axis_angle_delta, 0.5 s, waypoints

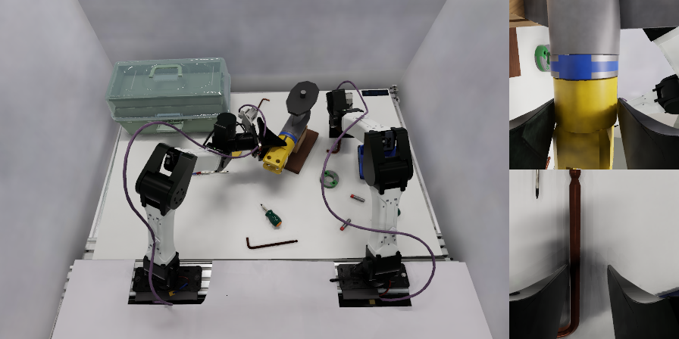R 514 -297 24, 53 -36 -76, -23 -93 28, 40. L 372 -44 151, 21 -96 -16, -10 -18 98, 62. Camera -167 25 946, 50 2 -87, -1 -100 -2

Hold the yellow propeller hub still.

right position: 0.0 0.5 4.2; rotation: 0.32 -0.95 0.01 2.1
left position: 0.1 0.1 0.1; rotation: -0.32 -0.91 0.26 0.2; gripper: 5.7
